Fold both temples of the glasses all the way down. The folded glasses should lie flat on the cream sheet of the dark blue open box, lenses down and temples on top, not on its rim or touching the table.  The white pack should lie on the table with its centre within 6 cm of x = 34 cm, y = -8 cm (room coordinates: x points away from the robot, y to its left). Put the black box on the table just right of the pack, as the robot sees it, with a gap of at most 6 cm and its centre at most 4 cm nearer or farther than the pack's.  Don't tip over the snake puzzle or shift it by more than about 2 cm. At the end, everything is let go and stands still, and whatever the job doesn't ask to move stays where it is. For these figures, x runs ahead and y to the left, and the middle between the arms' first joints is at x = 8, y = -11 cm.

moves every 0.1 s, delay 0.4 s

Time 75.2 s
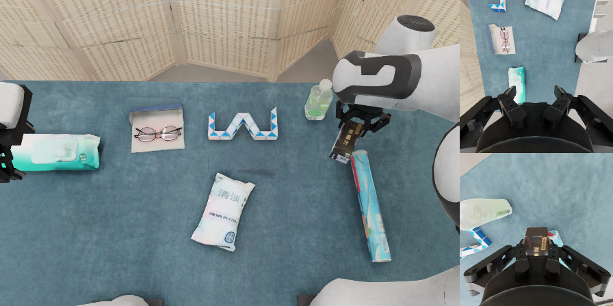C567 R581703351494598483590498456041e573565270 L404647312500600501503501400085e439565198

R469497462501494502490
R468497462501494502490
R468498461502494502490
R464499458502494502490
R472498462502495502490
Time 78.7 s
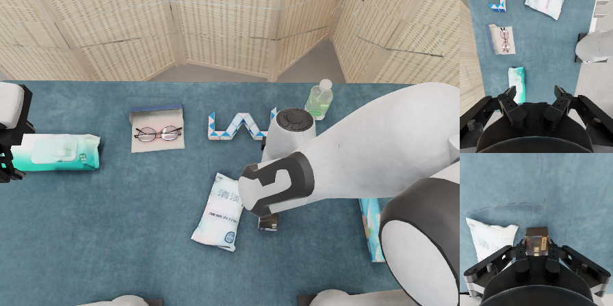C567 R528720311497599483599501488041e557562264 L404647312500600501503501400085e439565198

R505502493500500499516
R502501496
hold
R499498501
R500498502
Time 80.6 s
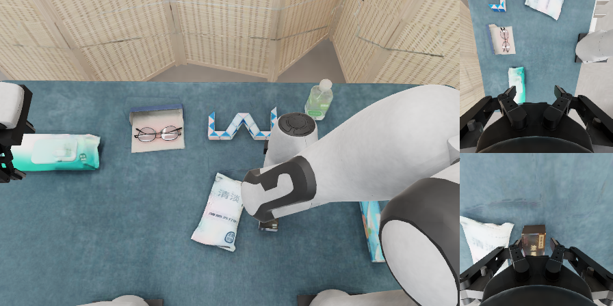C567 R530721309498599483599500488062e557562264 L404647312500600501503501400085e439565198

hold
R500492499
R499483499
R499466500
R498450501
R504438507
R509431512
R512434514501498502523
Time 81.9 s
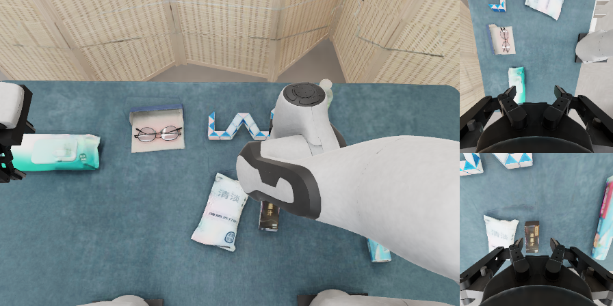C567 R533698313501599483599497487069e555557239 L404647312500600501503501400085e439565198

R501487503498498504500
R500492502498498504500
R499496501498498504500
R499498500498498504500
R499498500498498504500
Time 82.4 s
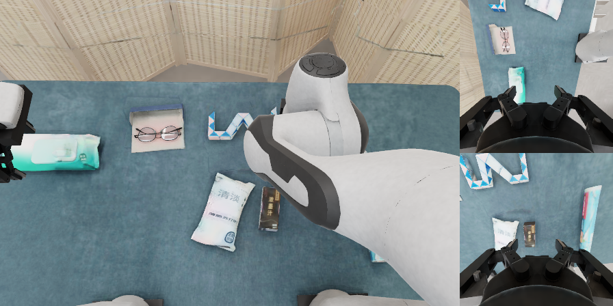C567 R536684316501599485599497486085e555557228 L404647312500600501503501400085e439565198

R499499500498498503500
R498499500498498503500
R498499501499498503500
R498499501499499503500
hold
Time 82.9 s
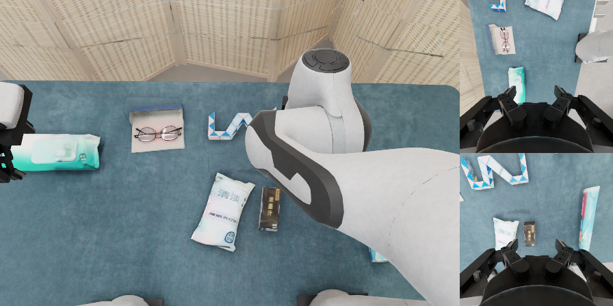C567 R537683316500599484599497486085e555557227 L404647312500600501503501400085e439565198

hold
hold
hold
hold
hold
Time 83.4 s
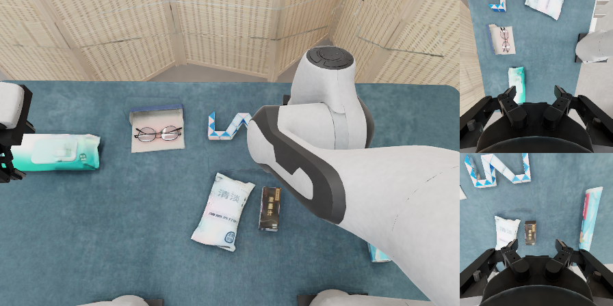C567 R537683316498599483599500488085e555557227 L404647312500600501503501400085e439565198

hold
hold
hold
hold
hold
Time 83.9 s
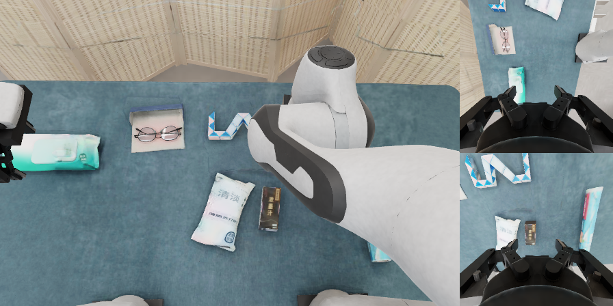C567 R537682316498598483599500488085e555557227 L404647312500600501503501400085e439565198

hold
hold
hold
hold
hold
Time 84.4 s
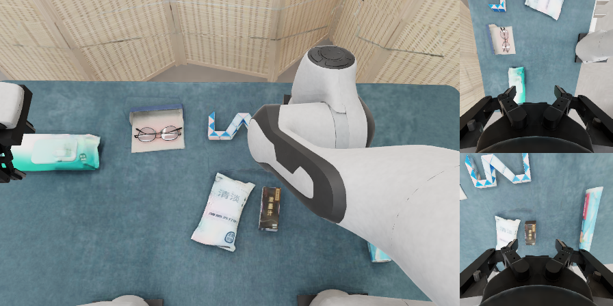C567 R537682316498598483599500488085e555557227 L404647312500600501503501400085e439565198

done
